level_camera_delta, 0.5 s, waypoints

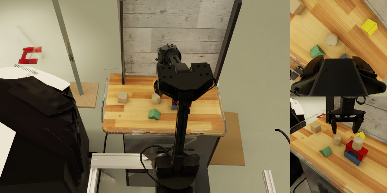R 66 721 582, 0 100 -1, 75 0 66, 55. Camera 809, 0 80 60, 100 0 0

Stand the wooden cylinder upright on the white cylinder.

R470538510501526499501
